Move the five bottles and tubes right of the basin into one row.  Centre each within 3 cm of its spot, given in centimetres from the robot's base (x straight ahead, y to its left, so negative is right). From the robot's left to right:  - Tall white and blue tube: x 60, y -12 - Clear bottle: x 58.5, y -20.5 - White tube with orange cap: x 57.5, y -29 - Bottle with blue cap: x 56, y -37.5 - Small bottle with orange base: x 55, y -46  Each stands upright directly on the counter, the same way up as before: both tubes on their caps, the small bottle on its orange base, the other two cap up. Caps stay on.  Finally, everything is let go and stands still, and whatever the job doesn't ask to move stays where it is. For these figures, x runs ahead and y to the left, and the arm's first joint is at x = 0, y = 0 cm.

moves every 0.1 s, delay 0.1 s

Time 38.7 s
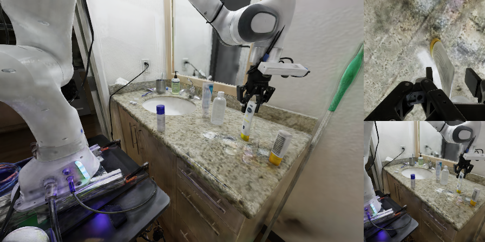C526 R568554372497600499401497488049e458449349

R503505501
R503504501501501497500
R503503501501501497500
R502503501
R501502501
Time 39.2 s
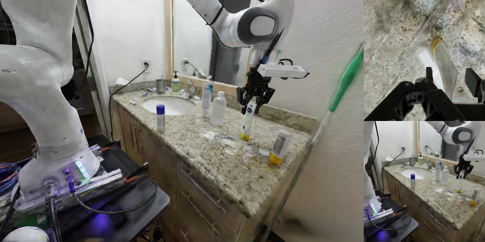C526 R569556372499600500401499488049e459449349

hold
hold
R498498501
R498498501
R498498500
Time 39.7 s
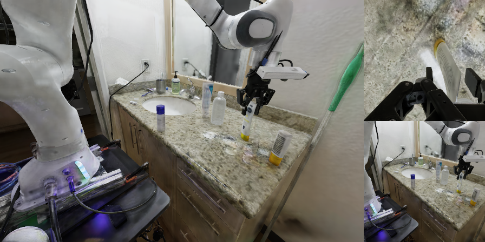C526 R569556372500600500401500488049e458449349

R498498500
R498498501
R499499501
hold
hold
hold
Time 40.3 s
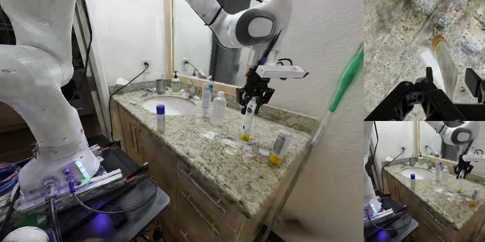C526 R569556372500600500401500488049e458449349

hold
hold
R501501499500500500460
R501501499500500500460
R501500499500500500460
R500500500499500500466
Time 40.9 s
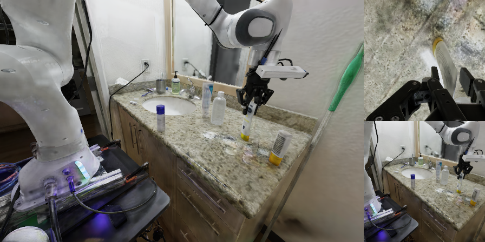C526 R569556372500600500401500489025e458449349

R500500500499500500476
R500500500499500500486
R501500499499500500491
R501500499499500500491
R501500499499500500491
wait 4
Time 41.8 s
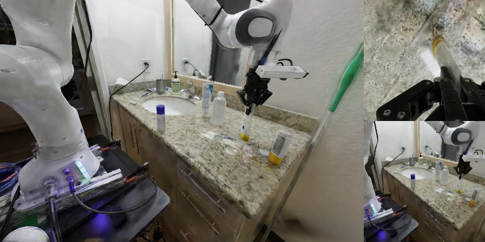C526 R569556372500600500401500489009e458449349

R500494500
R500488500
R500478501
R500469501
R498473501
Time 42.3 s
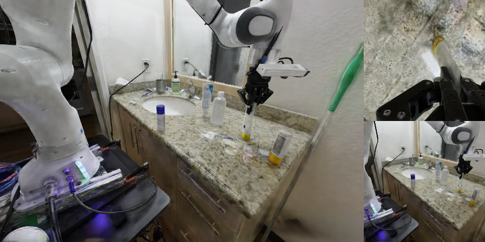C526 R569553372501600500401501489009e457448349

R497480500
R496489500
R496494500
R497496500
R498496500
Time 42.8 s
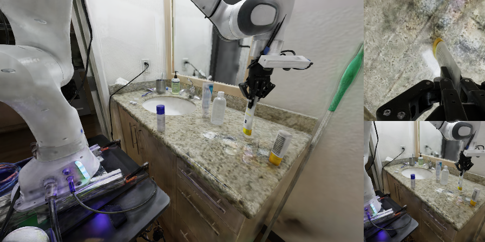C526 R569549372501600500401501489009e456447348

R499496500
R500497500
hold
hold
hold
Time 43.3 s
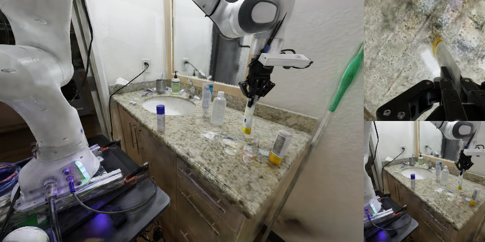C526 R569548372500600500401500489009e456447348

hold
R496501508500503500491
R493501518500506500491
R488501531500510500491
R485501539500513500491
R487501529500510500491
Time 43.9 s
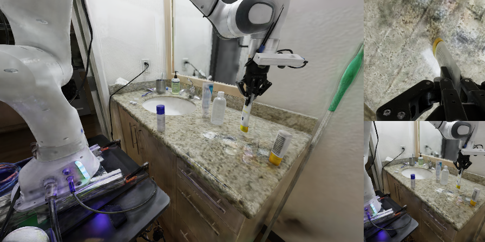C526 R567548380500600500400500497009e455447350

R487502526500510500491
R488504522500510500491
R488505521500510500491
R490505515501507500491
R493510509501504500491
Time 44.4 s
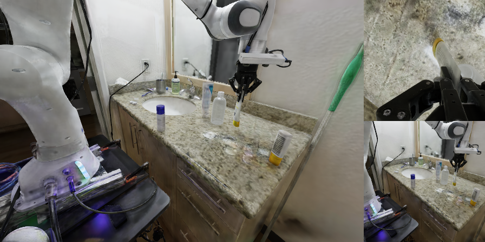C526 R563548390500600499400500509009e454447353

R495513503
R497516501
R499517502
R501517504
R502517505501501498491
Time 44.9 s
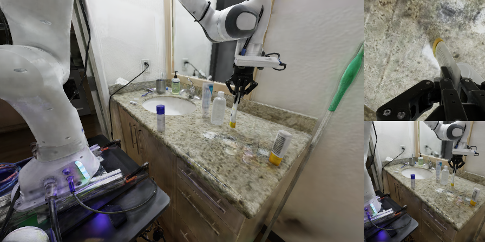C526 R561551390498600499401498511009e454447354

R503517506
R503517506501501498491
R504514505502501498491
R504512504502501498491
R504509504502501497491
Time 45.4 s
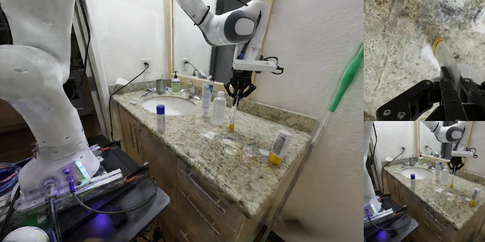C526 R561554391498600498401498512009e455448354

R504508504502500497491
R504508504
R503507504
R502506503
R501504503
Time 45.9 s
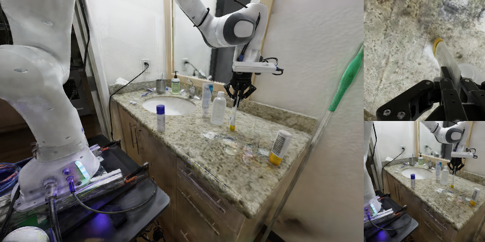C526 R561555391500600499401500512009e455448354

R501502502
hold
hold
hold
hold
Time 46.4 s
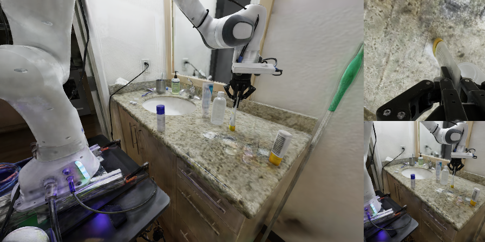C526 R562556392500600500401500512009e455448354

R500501500500500501539
R500501500500500501539
R500501500500500501537
R500500500500500501527
R500489500500500501518
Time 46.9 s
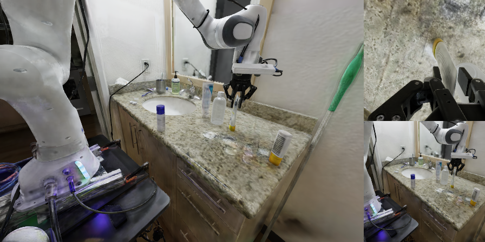C526 R562556392500600500401500512040e455448354

R500479500500500500509
R500460500
R497444499
R486437498500503502500
R477437496499506502500
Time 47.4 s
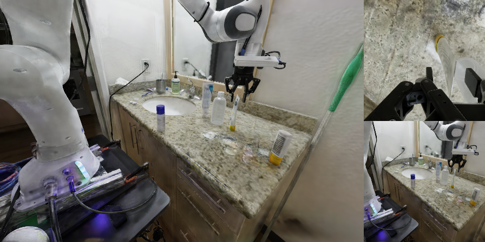C526 R563545392501600501401501512049e452446353

R463454495499510502500
R453470494499512502500
R445487494498514502500
R439498492498515502500
R437502491498516501500
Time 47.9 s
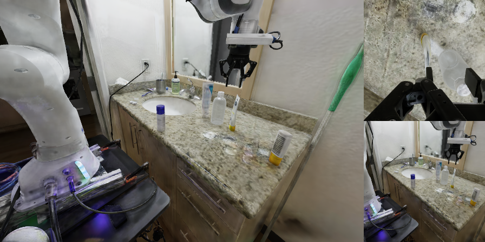C526 R551534392499600501403499526049e442440349

R439503490498516499500
R441503490498515498500
R441503489498515498500
R442503489498515497500
R443503488498515497500
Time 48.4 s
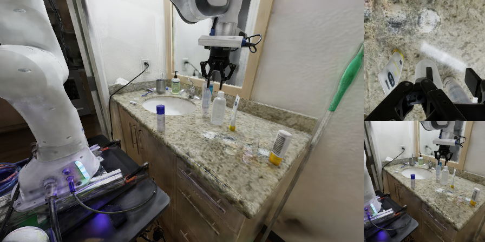C526 R532536391497600502410497544049e428435344

R444503488498515497500
R444503489498515497500
R445505489498515497500
R445506489498515497500
R446508489498515497500
